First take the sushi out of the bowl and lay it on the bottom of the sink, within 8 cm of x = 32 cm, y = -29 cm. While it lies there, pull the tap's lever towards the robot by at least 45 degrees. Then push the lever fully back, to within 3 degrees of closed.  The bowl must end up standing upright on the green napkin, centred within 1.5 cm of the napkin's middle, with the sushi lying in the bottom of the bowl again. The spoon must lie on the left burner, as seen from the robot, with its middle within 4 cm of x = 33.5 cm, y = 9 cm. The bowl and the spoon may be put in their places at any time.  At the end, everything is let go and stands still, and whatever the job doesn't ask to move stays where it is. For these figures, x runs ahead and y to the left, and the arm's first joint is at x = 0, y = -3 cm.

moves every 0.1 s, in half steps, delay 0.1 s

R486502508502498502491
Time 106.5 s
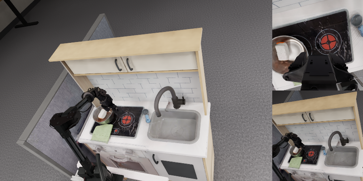C545 R405700414508600502414506551051

R472508511499494506491
R444512526502488513494
R418518536503484517500
R408524538501482516500
R406524537501482518500
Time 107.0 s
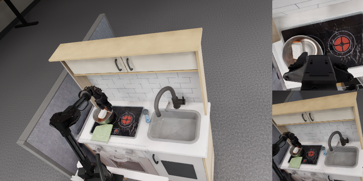C545 R395700420500600507411497546044

R428520525499486514500
R453516514499490508500
R475512503497494504500
R488510498
R494508497
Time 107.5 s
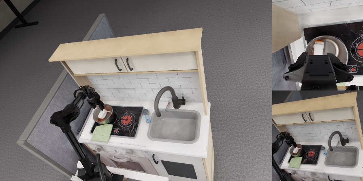C545 R383702426492599508409489539044

R497508495
R497508495
R497508495
R496506497
R496504497
R498502498
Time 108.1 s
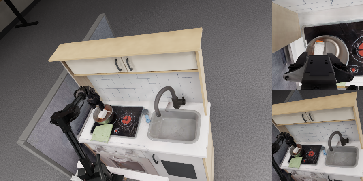C545 R382703426491599508408489539044

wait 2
R501518496
R500536492496500499500
R500554490
R501568492
R501556492
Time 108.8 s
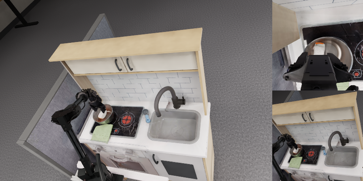C545 R382709426491599508408489538044

R499538494
R498516498
R500506498
hold
hold
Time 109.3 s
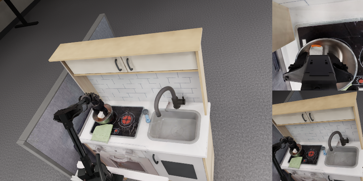C545 R382716426491599507408489538044

R500502498500502500469
R500502498500502500469
R500500498500500500481
R500500498500500500488
R500500498500500500488
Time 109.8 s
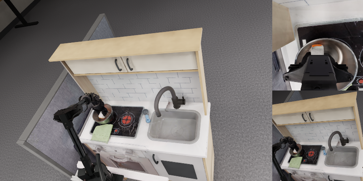C545 R382716426491599507408489538025

R500500498500500500488
R502478502
R503458505500502500490
R510432502
R520410500504502499490
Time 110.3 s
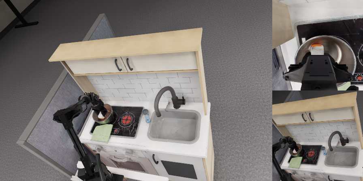C545 R382714424491600504408490538025

R544424484505498497490
R564448465503494496490
R593476448500494498490
R611492437503494496490
R620498433503498496490
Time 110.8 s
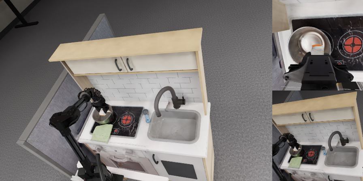C545 R393702417490599505406490532025

R620496433503498496490
R620498433501498496490
R621500431501498496490
R621502429501498496490
R622504425501498496490
